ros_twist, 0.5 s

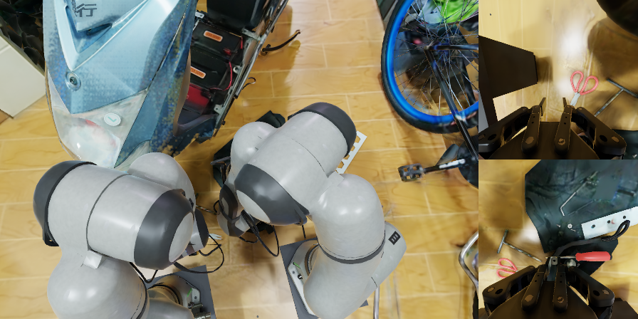R 280 -56 114, -4 0 -100, -12 -99 1, 18. L 152 141 131, -33 2 -95, 94 -8 -33, 40. Camera 87 -4 1212, 30 -7 -95, -23 -97 0

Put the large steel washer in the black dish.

right_twist: {linear: {x: -0.107, y: -0.056, z: -0.019}, angular: {x: 0.00, y: 0.03, z: -0.22}}
right_gripper: {position: 0.000}
left_twist: {linear: {x: 0.000, y: 0.000, z: 0.000}, angular: {x: 0.00, y: 0.00, z: 0.00}}
left_gripper: {position: 0.040}
